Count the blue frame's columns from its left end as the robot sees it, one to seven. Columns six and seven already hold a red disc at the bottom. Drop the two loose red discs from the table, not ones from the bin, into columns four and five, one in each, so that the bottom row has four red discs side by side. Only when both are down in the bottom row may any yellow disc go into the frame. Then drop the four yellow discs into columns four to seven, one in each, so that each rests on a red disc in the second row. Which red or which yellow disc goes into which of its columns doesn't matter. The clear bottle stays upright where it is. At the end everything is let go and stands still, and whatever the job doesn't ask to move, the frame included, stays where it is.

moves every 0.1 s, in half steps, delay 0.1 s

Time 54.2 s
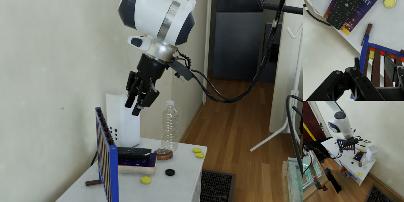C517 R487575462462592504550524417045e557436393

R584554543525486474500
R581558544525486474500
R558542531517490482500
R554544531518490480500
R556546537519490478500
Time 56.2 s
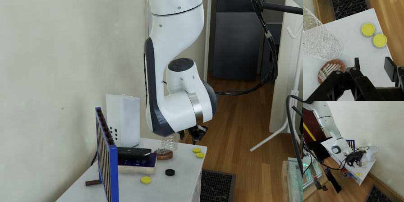C517 R532611491516584552584516448045e520471399

R523536555526490477500
R521536556526490477500
R518534552525490479500
R515528553524490480500
R508522545522492486500
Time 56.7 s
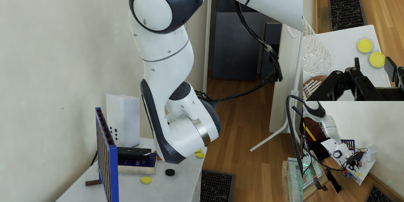C517 R539618498525572565590506458045e510492393

R506518540518492489500
R503514537518494490500
R502510534517496492500e488582464
R500508533515496491500
R499510530514496493500
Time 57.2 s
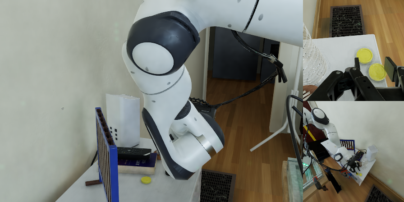C517 R541622503527564572593502463045e507507388

R501510527514496493500
R501512527511496494500
R500508524511498496500
R495504520507500499500
R493500515505502503500
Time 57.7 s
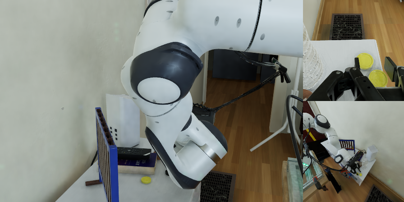C517 R543624505528558576594498467045e506516384

R492498512505502504500
R493496510503504503500
R493496510503504503500
R495498506
hold
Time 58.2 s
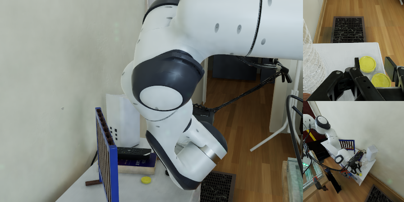C517 R542623507527557577594500467045e506518383

hold
hold
hold
hold
hold
